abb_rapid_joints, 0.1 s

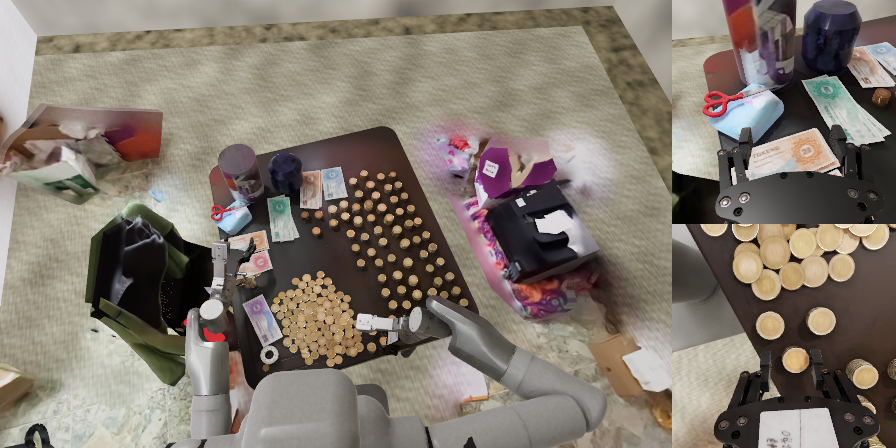R joints 48 76 -73 -127 29 49 40, 274 -183 35, 6 33 -94, 98 -19 -1, 35. L joints -2 8 1 -102 -7 27 -9, 573 229 110, 96 -13 -24, -14 -99 0, 70. Camera 18 -40 1238, 47 -2 -88, -5 -100 -1
T_ROB_R: MoveAbsJ [48.2,76.2,-73.0,-127.5,28.9,48.6,40.4], vmax, fine, tool0;
T_ROB_R: g_MoveTo 35.3;
T_ROB_L: MoveAbsJ [-1.7,8.4,1.3,-101.7,-6.7,27.3,-8.5], vmax, fine, tool0;
T_ROB_L: g_MoveTo 69.8;

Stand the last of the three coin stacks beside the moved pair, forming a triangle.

T_ROB_R: MoveAbsJ [53.1,80.5,-69.7,-129.4,29.9,49.3,47.8], vmax, fine, tool0;
T_ROB_R: g_MoveTo 69.4;
